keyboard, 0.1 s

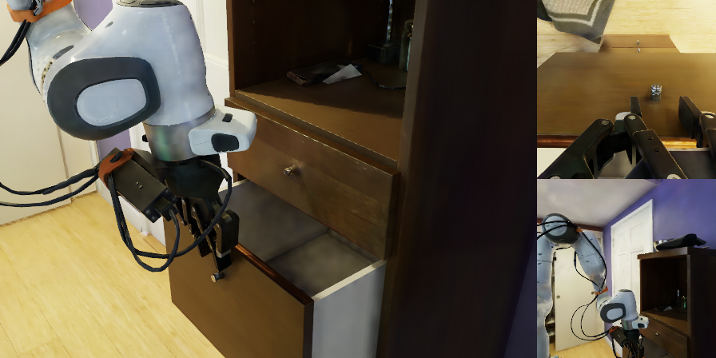R -74 446 638, 15 99 7, -62 4 79, 39. Camera 513, 0 46 89, 100 0 0

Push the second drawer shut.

> d10 w8 i1 l1
